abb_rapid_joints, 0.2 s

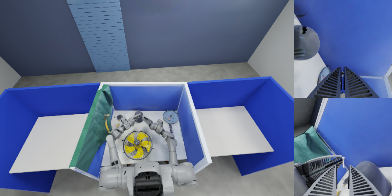R joints -73 5 6 -89 21 -26 47, 600 15 199, 69 72 0, 56 -54 -64, 28. L joints 63 0 -17 -87 -94 61 19, 640 59 214, 71 -67 -21, 15 -15 98, 6. Camera -115 -13 1421, 63 -1 -77, -5 -100 -3
T_ROB_R: MoveAbsJ [-73.1,4.9,6.0,-89.4,21.3,-26.4,46.6], vmax, fine, tool0;
T_ROB_R: g_MoveTo 27.8;
T_ROB_L: MoveAbsJ [63.4,-0.2,-17.3,-87.1,-93.5,61.4,18.6], vmax, fine, tool0;
T_ROB_L: g_MoveTo 5.5;

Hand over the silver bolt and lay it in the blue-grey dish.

T_ROB_R: MoveAbsJ [-73.0,5.0,5.8,-89.4,21.3,-26.4,46.4], vmax, fine, tool0;
T_ROB_R: g_MoveTo 27.5;
T_ROB_L: MoveAbsJ [63.3,-0.2,-17.3,-87.1,-93.6,61.4,18.7], vmax, fine, tool0;
T_ROB_L: g_MoveTo 1.4;
